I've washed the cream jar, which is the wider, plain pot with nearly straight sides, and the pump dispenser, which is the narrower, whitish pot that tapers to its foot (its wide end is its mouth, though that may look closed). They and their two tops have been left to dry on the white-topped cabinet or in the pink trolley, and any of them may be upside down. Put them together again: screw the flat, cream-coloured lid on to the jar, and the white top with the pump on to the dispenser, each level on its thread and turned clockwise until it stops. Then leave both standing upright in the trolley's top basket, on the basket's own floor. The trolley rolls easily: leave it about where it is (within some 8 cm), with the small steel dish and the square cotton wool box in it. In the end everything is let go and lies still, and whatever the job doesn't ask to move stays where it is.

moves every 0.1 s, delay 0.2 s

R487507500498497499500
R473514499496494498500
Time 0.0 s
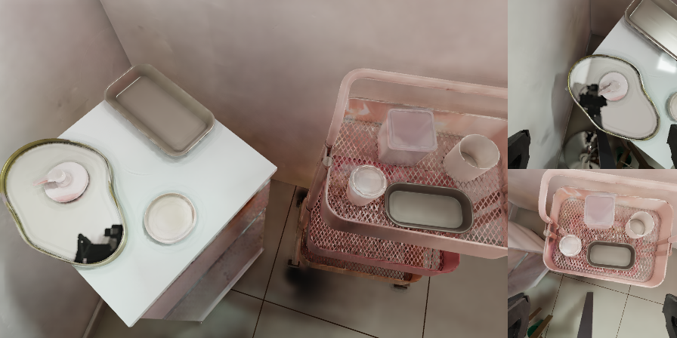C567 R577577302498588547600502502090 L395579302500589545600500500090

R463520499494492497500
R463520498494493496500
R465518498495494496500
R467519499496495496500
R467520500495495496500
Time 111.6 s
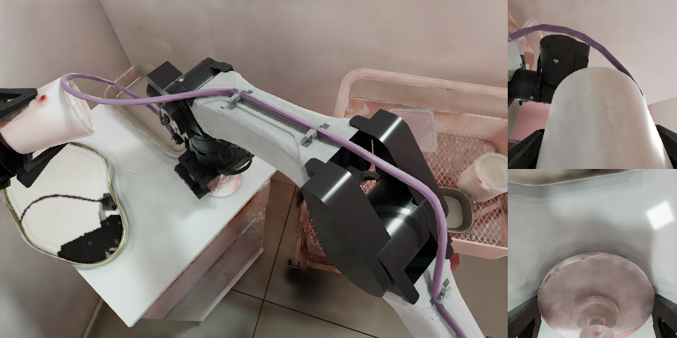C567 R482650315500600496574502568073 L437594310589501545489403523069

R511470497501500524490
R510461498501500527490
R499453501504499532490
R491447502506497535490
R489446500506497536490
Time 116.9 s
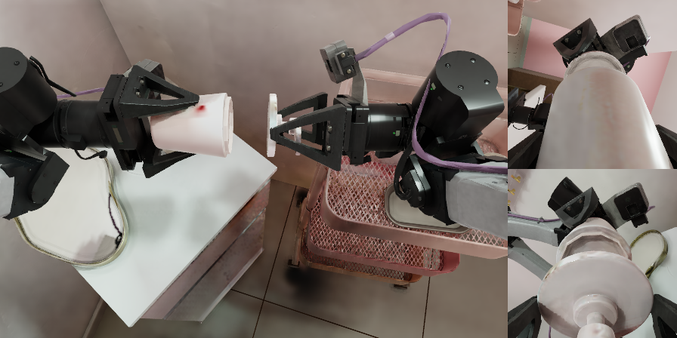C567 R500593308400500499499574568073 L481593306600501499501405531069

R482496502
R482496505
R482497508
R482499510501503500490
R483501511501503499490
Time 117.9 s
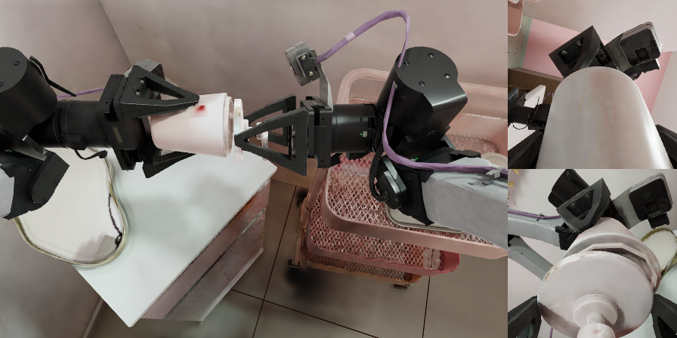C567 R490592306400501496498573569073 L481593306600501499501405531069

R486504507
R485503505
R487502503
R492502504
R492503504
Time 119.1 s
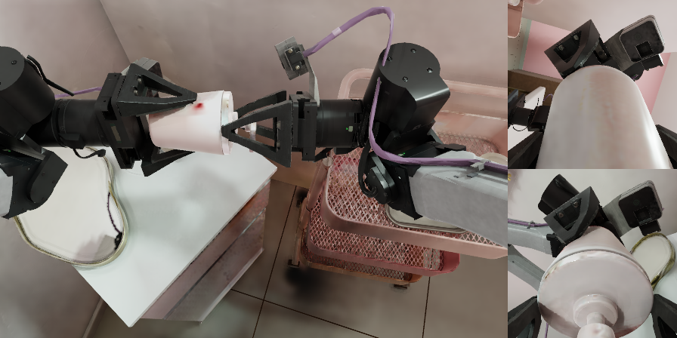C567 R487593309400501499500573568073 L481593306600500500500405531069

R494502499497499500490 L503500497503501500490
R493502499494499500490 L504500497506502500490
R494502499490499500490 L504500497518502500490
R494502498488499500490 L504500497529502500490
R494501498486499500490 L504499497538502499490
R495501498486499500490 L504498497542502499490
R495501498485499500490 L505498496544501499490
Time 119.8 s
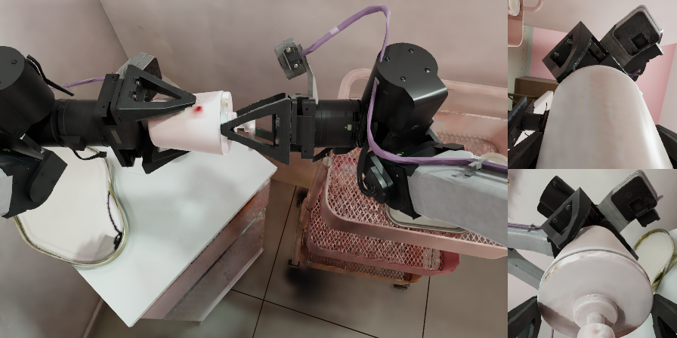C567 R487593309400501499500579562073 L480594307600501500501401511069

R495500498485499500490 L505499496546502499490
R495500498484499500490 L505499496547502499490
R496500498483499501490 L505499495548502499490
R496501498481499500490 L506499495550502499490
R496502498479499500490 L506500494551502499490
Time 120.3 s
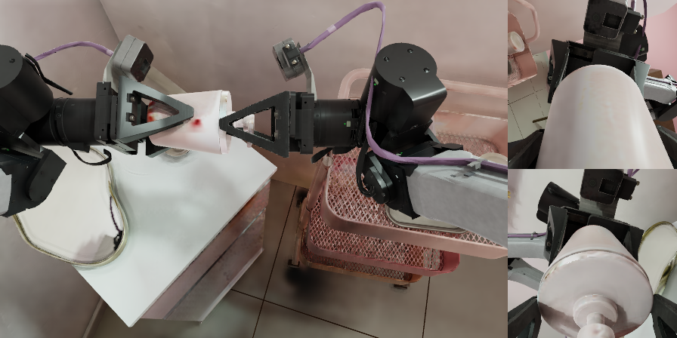C567 R486593309400501499500585553073 L480593308600501500501406465069

R496502497478499500490 L506501494552502499490
R496502497476499500490 L505501495553501499490
R496503498475500500490 L505502495553501499490
R500500500500500500490 L500500500500500500490
R500500500 L500500500500500500490
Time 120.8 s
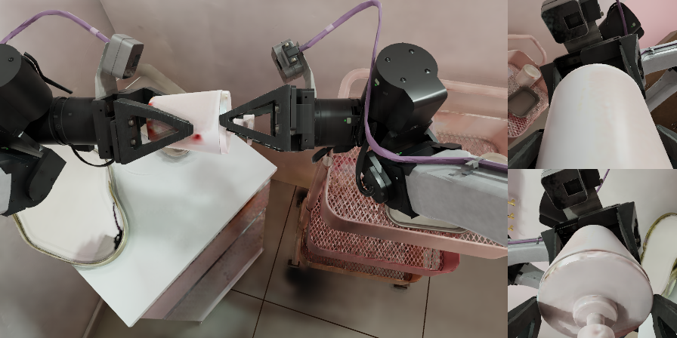C567 R486593309400500498499589545073 L480593309600502499501429430069

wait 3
R502500500 L498499499
R505500500 L495499500
R505500500 L495499500
R505500500 L495499500
R505500500 L496499500
R505500500 L496499500
R505500500 L496499500
R505500500 L496499500
R504500500 L497499499
R504500499 L497499499
R503500499 L497499499
R503500499 L497499499
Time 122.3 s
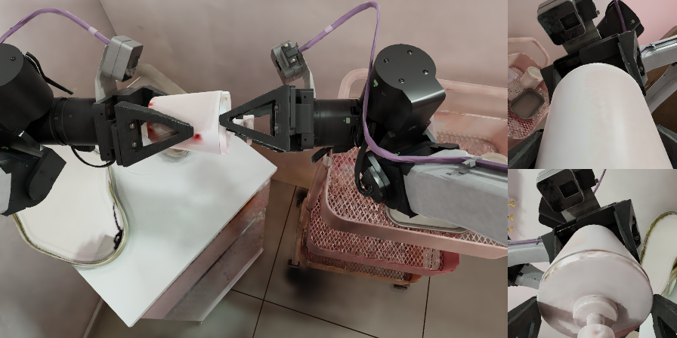C567 R486593309400500498499590543073 L480593309600502499501429429068

R502500499 L497500499
R502500499 L498500499
R502501499 L498500499500500500522
R502501499 L497500499500500500522
R504500499 L492500499500500500517
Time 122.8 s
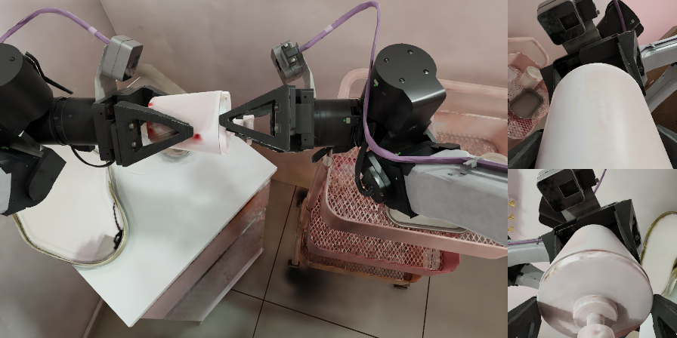C567 R486594308400500498499590543073 L480593309600501499500429429072

R505494501 L489502498
R515492501503500502490 L476504498
R525492500503500502490 L466506497
R529499502508501495490 L474507496
R528504504515502488490 L489506494498502501500
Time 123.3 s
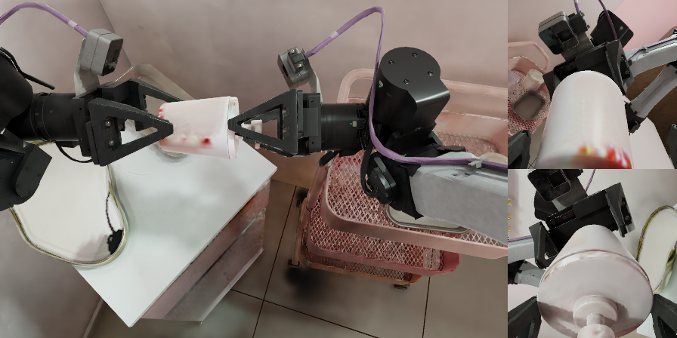C567 R491597309400501498501592540073 L472591311600500501501431428089

R524511505518501482490 L501506493498503501500
R523517507519500479490 L504507494497502501500
R525526508517499476490 L504507495497502501500
R527533506515499474490 L504507496497501501500
R528533505514496474490 L504507497
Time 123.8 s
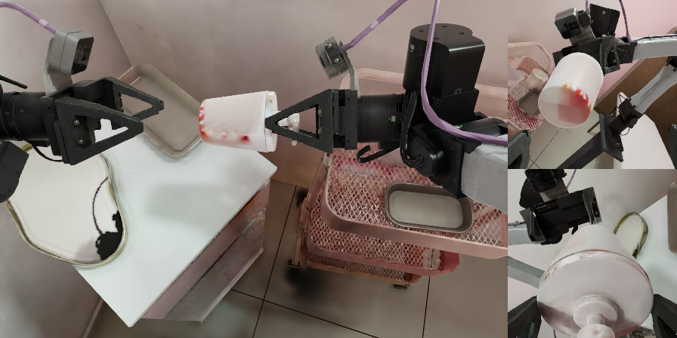C567 R503599313402520505519580557073 L467591310600500501501431428089

R527535504512494473490 L503505498
R528536505511492473490 L501503500
R528535504510491474490
R528532504510489475490
R528530505510488475490
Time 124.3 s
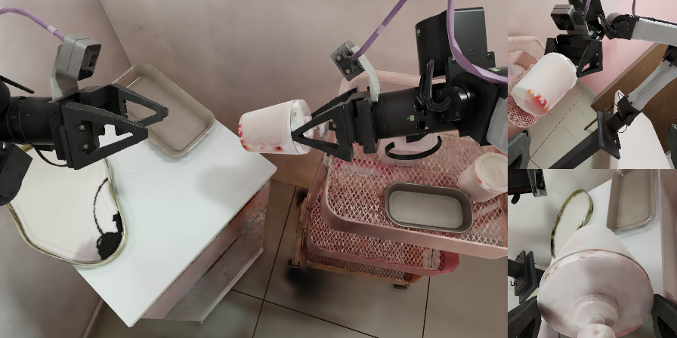C567 R515610317413549507539557572073 L468593309600501499500429429089

R527528506509486475490
R528527507508486476490
R528527507507485476490
R529528506506485476490
R528527506505484476490
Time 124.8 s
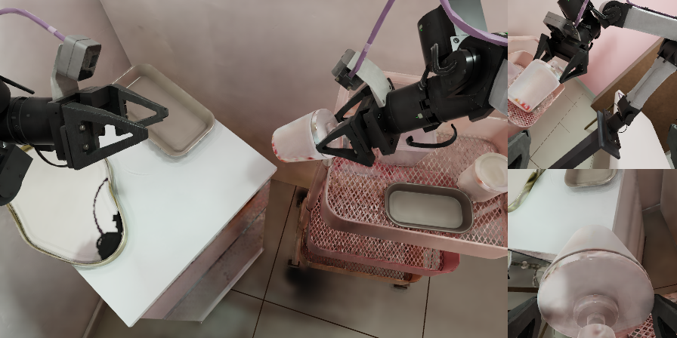C567 R526620321431573505541533585073 L468593309600501499500429429089

R529527506504483477490
R529527507503483477490
R530527507502483477490
R530527506502482477490
R530526505501482477490
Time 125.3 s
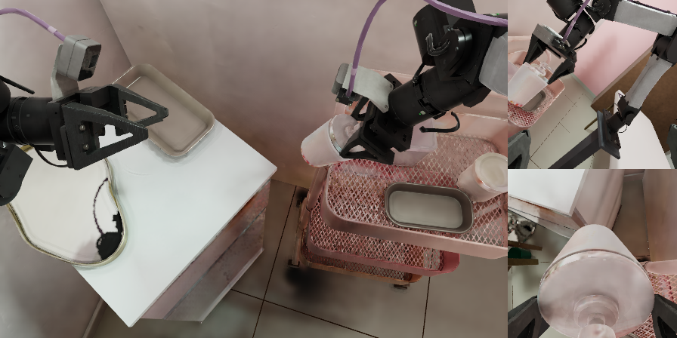C567 R536629325454589502528513595073 L468593309600501499500429429089

R530526505501482476490
R531526506500482476490
R531525506499481476490
R531525507499481476490
R530528507498481476490
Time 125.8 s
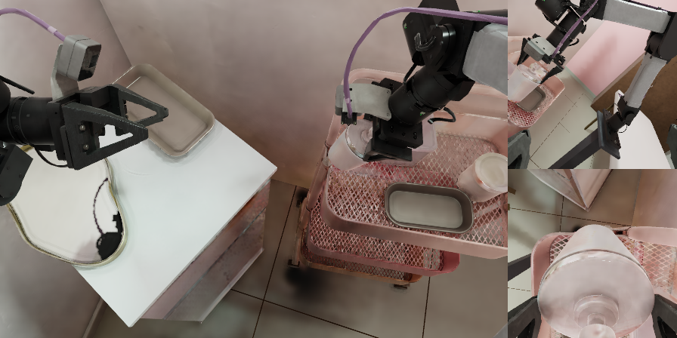C567 R546638329479598500507502600073 L468593309600501499500429429089

R529531506498482475490
R522538506498487481490
R515543504498493487490
R509539501498497492490
R506542497497499495490
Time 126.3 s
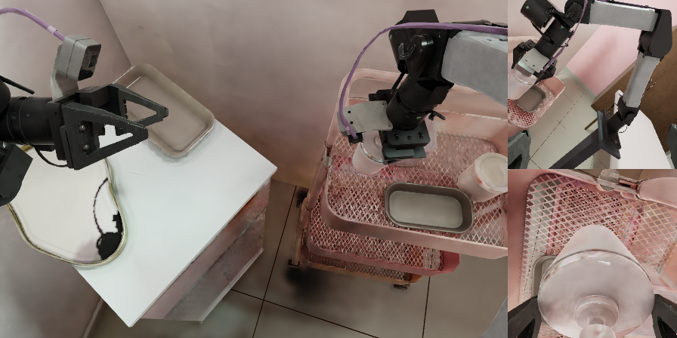C567 R554648332501600499488501599073 L468593309600501499500429429089

R504540496497500496490
R503539496497500496490
R502536495497501496490
R502526495497501496490
R502522495497501497490
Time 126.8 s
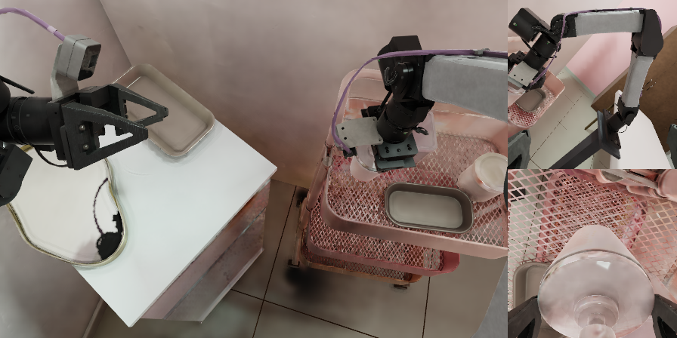C567 R555661332503600499486501599073 L468593309600501499500429429089

R502520494497501497490
R502522492496501497490
R502523490495502497490
R502519489494502497490
R502517490495502497490
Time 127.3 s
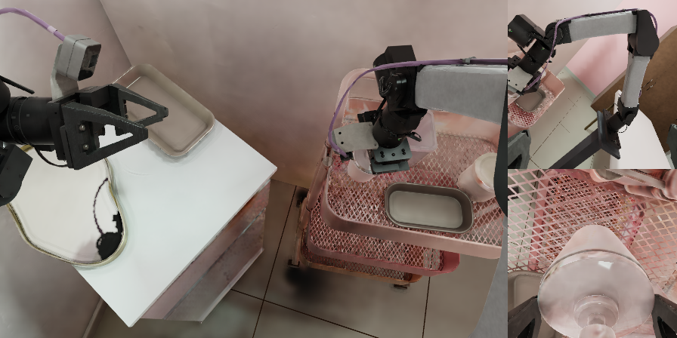C567 R555666334503600501486499599073 L468593309600501499500429429089

R502517490495502497490
R502519489495502497490
R503519488494502497490
R503516487494502497490
R502513488494502497490
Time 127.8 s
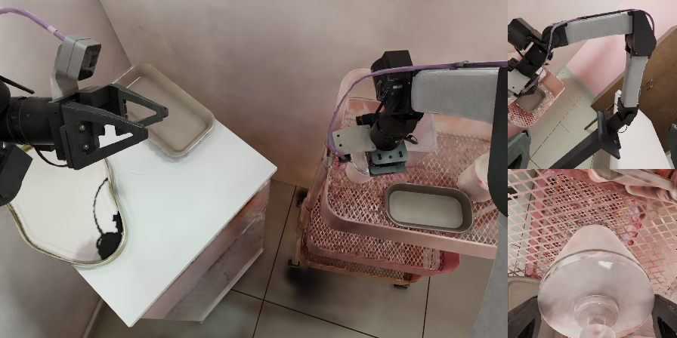C567 R555669334503600502486499599073 L468593309600501499500429429089

R502511489495501497490
R502511489494502497490
R502511488494502497490
R502509489495502497490
R501505492496501498490
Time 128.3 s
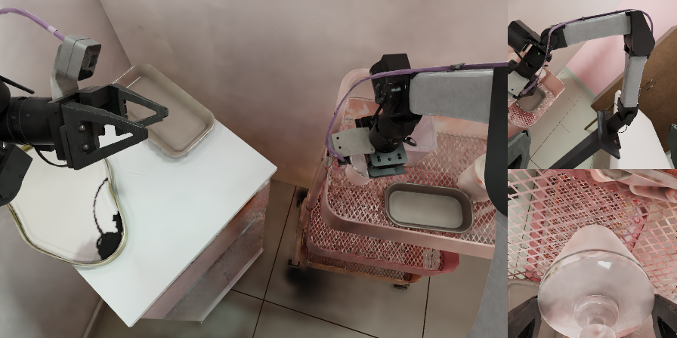C567 R555671333504600500486501599073 L468593309600501499500429429089

R501504492496501498490
R501504492496501499490
R501504492496501499490
R501504492497500500490
R501504492497500500490
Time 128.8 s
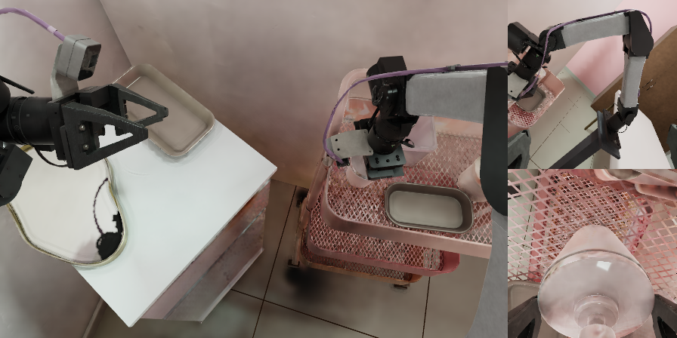C567 R555671333505600500487501599073 L468593309600501499500429429089

R501504492497500500490
R501504492497500500490
R501504493497500500490
R501504493
R501503493
R501503495497500500518
R500502497497500499518
R500498501499500500513
R499488512504500500500
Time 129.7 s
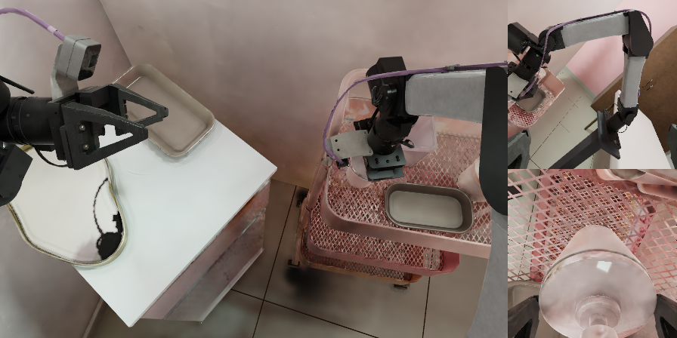C567 R556673330506600495487506599089 L468593309600501499500429429089

R498472520508500501500
R497460524509500501500
R497444525510500501500
R496429527512500501500
R496421528513500501500
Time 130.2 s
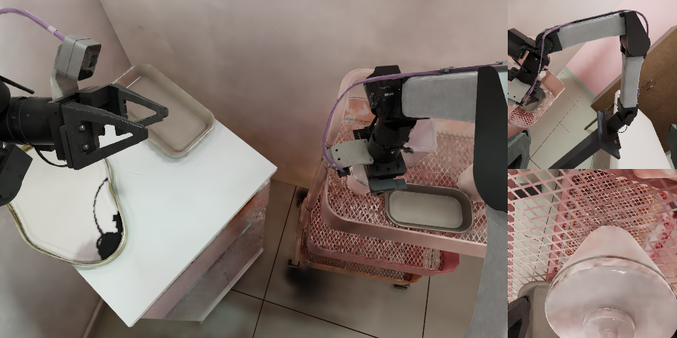C567 R556670327507599488487513598089 L468593309600501499500429429089

R496420526512500501500
R496424523511499501500
R497426519510499501500
R497442517510499502500
R496456517510499502500
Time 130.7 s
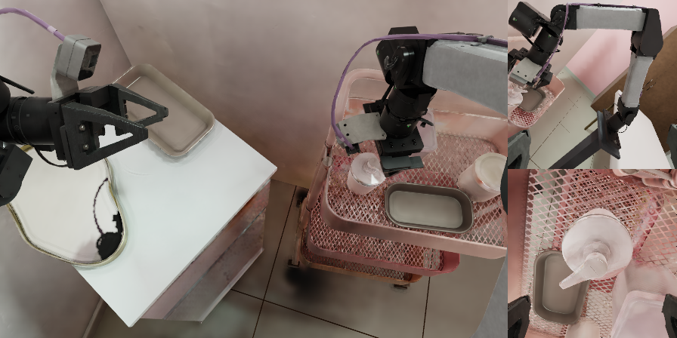C567 R556650330507599490488511599089 L468593309600501499500429429089

R496469517510499502500
R496474519511499502500
R496475522512499502500
R496475524513499502500
R496477522513499502500
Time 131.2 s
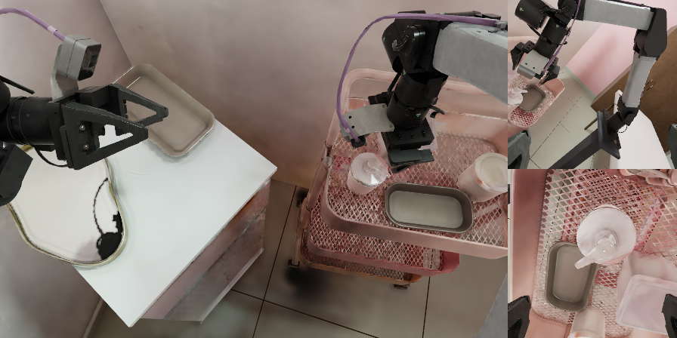C567 R556646329508599488488513598089 L468593309600501499500429429089

R496482518510499502500
R497491512507500501500
R498499507
R498504501
R499504499
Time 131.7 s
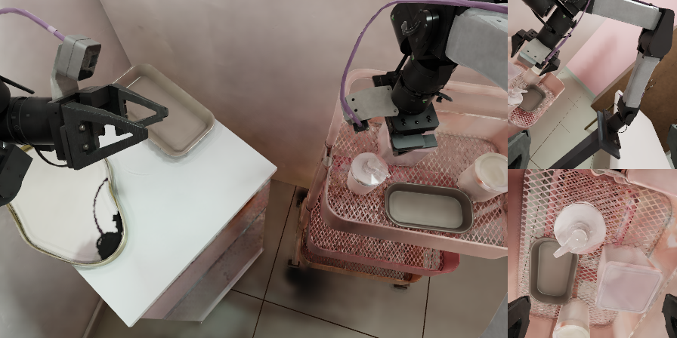C567 R555639335506600500488501599089 L468593309600501499500429429089

R499504497
R499504497
R500504496
R500503496
R500503496
R500502498
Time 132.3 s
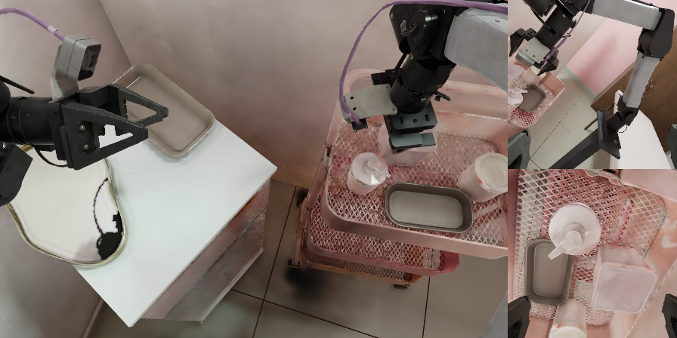C567 R555639335506600500487500599089 L468593309600501499500429429089

R500502498
R500501499
hold
hold
hold
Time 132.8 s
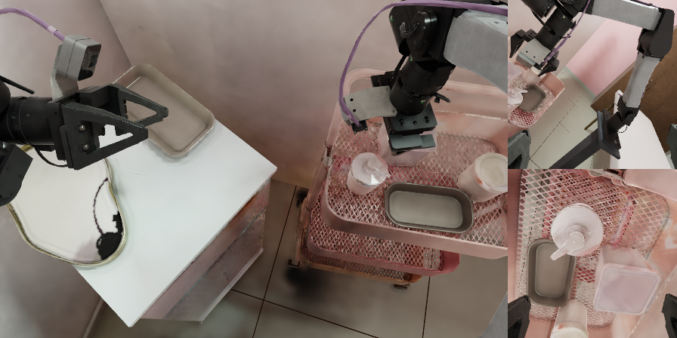C567 R555640335506600500487501599089 L468593309600501499500429429089

hold
hold
hold
hold
hold
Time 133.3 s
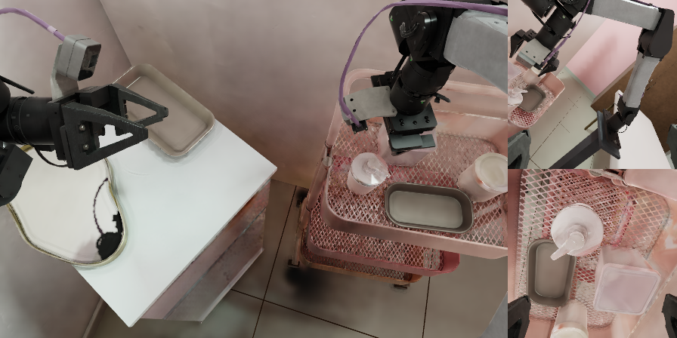C567 R555640335506600500487501599089 L468593309600501499500429429089

hold
hold
hold
hold
hold
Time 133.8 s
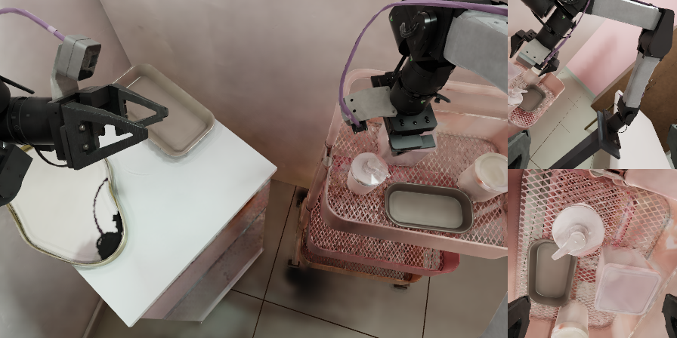C567 R555640334506600500487501599089 L468593309600501499500429429089

done
